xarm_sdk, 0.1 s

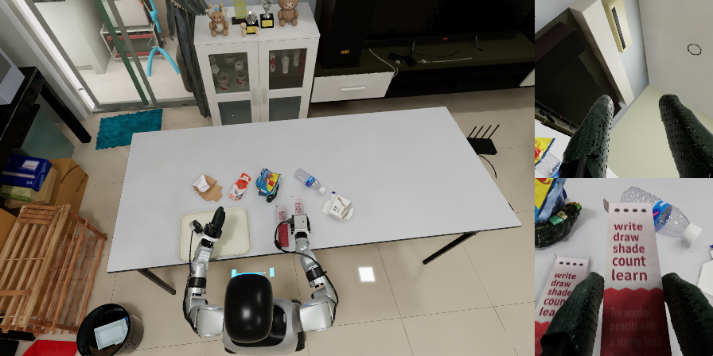R 410 -163 83, 94 -5 -33, -1 -99 11, 42. L 360 141 252, 68 -45 58, -72 -28 63, 34. Camera -101 -13 1185, 54 -2 -84, -3 -100 0
right.set_servo_cartesian([409.9, -162.7, 82.5, 161.4, -69.8, 16.7])
right.set_gripper_position(481)
left.set_servo_cartesian([360.1, 141.2, 252.1, 47.6, -30.9, 81.9])
left.set_gripper_position(389)

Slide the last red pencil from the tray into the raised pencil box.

right.set_servo_cartesian([420.3, -181.5, 48.2, 178.3, -59.7, -0.6])
right.set_gripper_position(0)
left.set_servo_cartesian([360.2, 141.1, 252.4, 47.6, -31.0, 81.8])
left.set_gripper_position(394)
